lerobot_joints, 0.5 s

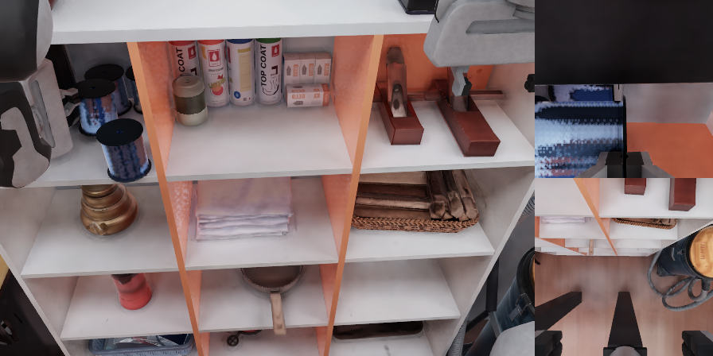R joints 0 -43 1 -145 0 103 46, 327 -300 619, 1 -1 -100, 1 -100 1, 78. L joints -21 32 38 -122 -132 104 99, 667 358 415, 82 -56 -10, 9 -6 99, 2. Camera -141 10 907, 74 -4 -67, -6 -100 -1
{"right_j1.pos": 0.4, "right_j2.pos": -43.1, "right_j3.pos": 0.8, "right_j4.pos": -145.4, "right_j5.pos": 0.3, "right_j6.pos": 103.0, "right_j7.pos": 45.5, "right_grip.pos": 100, "left_j1.pos": -21.2, "left_j2.pos": 31.7, "left_j3.pos": 38.1, "left_j4.pos": -122.0, "left_j5.pos": -131.8, "left_j6.pos": 103.9, "left_j7.pos": 98.5, "left_grip.pos": 3}

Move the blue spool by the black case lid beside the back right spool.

{"right_j1.pos": 0.4, "right_j2.pos": -43.1, "right_j3.pos": 0.8, "right_j4.pos": -145.4, "right_j5.pos": 0.3, "right_j6.pos": 103.0, "right_j7.pos": 45.5, "right_grip.pos": 100, "left_j1.pos": -25.3, "left_j2.pos": 30.9, "left_j3.pos": 36.4, "left_j4.pos": -121.8, "left_j5.pos": -131.8, "left_j6.pos": 105.8, "left_j7.pos": 99.0, "left_grip.pos": 0}
